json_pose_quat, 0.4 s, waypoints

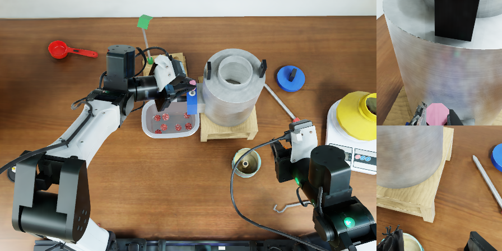R 249 -178 190, 78 22 -58, 28 -96 0, 34. L 394 39 202, 28 -89 -35, -95 -30 2, 14. Camera 30 33 898, 35 1 -94, 1 -100 -1
{"right": {"position": [0.249, -0.178, 0.190], "rotation": [0.063, -0.880, -0.125, -0.455], "gripper": 0.034}, "left": {"position": [0.394, 0.039, 0.202], "rotation": [0.343, 0.666, -0.481, 0.456], "gripper": 0.014}}

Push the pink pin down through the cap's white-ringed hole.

{"right": {"rotation": [0.062, -0.880, -0.125, -0.454]}, "left": {"position": [0.395, 0.039, 0.194], "rotation": [0.341, 0.674, -0.477, 0.450], "gripper": 0.000}}
